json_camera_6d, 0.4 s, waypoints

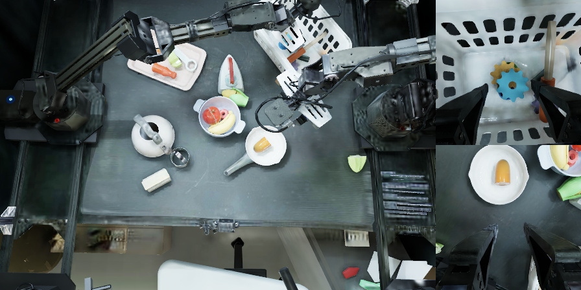R 183 -78 776, -16 33 93, -59 -79 17, 35. L 220 -332 910, 49 -11 86, 52 84 -19, 62. Camera 870, 0 -22 -97
{"right": {"position": [0.183, -0.078, 0.776], "rotation": [-0.791, 0.521, -0.322, -0.590, -0.789, 0.171], "gripper": 0.035}, "left": {"position": [0.220, -0.332, 0.910], "rotation": [0.701, -0.536, -0.470, 0.516, 0.836, -0.185], "gripper": 0.062}}

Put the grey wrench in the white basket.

{"right": {"position": [0.183, -0.078, 0.776], "rotation": [-0.792, 0.520, -0.321, -0.588, -0.790, 0.172], "gripper": 0.036}, "left": {"position": [0.133, -0.296, 0.794], "rotation": [0.728, -0.511, -0.457, 0.491, 0.854, -0.173], "gripper": 0.062}}
